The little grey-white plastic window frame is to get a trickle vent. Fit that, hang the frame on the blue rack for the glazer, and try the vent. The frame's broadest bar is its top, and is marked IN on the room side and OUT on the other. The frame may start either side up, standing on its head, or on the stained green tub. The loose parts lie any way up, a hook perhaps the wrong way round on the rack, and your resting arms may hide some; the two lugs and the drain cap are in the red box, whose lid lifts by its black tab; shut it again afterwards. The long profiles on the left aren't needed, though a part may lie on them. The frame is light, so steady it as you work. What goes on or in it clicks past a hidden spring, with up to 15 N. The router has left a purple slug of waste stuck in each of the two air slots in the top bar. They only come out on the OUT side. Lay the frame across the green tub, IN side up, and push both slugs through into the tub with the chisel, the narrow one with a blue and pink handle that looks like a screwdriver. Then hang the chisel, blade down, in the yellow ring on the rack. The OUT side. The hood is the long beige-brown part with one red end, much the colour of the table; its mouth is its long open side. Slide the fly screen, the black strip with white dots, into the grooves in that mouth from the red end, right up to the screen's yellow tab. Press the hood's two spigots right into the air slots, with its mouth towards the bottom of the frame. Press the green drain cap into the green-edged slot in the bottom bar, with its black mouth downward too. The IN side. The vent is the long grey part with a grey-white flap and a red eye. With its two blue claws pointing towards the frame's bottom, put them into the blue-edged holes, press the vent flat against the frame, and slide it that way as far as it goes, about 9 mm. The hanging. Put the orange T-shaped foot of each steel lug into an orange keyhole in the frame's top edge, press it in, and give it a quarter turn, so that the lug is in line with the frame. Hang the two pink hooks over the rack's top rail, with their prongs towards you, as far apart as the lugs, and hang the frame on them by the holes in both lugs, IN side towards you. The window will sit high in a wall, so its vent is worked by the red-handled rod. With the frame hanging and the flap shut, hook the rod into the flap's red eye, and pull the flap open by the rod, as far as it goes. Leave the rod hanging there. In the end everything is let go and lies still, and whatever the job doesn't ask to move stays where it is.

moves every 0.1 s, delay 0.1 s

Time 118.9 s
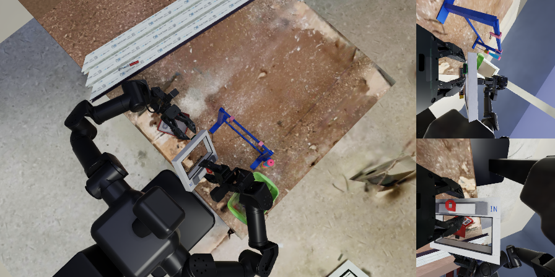C579 R499822277431568524465440572054e555796181 L490811313569521431447450432047e374788318

L486500514501501501500
L489504510504503501494
L490507510507505500494
L492510508510508500500
L493512507511510500500
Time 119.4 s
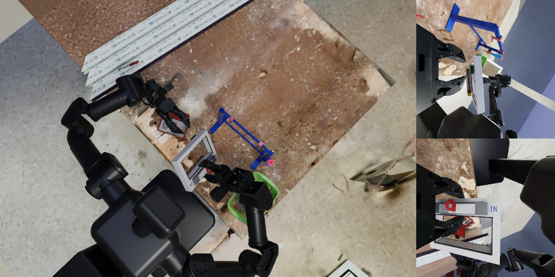C579 R499822277431568524465440572054e555796181 L483813319565527429443455431043e373784319

L491518509517515499500
L489525511522520499500
L487529512525524499500
L486531514528526498500
L486533515529526498500
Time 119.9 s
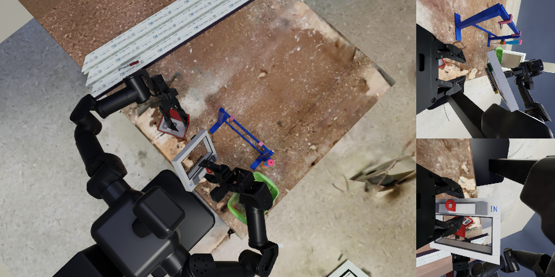C579 R499822277431568524465440572054e555796181 L476826325538556426420480443042e380786323

L486533514528526498500
L485533514528527499500e506493506
L484534514529527499500e501489506
L482534516529527499500
L483534514528527499500
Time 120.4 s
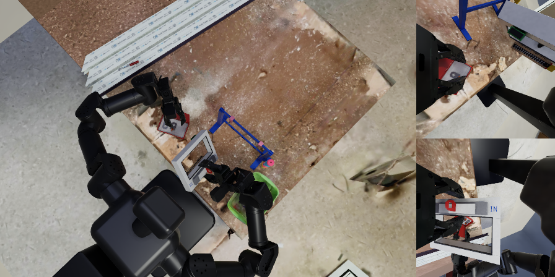C579 R499822277431568524465440572054e555796181 L467845333509589456401503485042e384784326

L484533513528526499500
L483532510527525500500
L485525505520520500500
L488519501513515500500
L493510501506507500500
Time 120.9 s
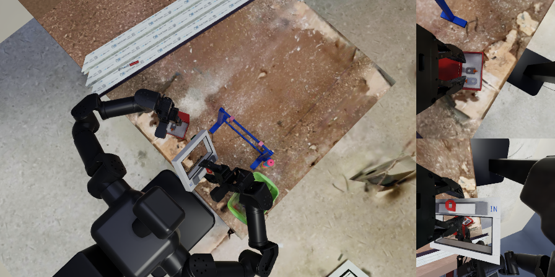C579 R499822277431568524465440572054e555796181 L461860341501600499404501529042e380782325

L497504497
hold
hold
L500510499501500501500
L501521499
L502525497
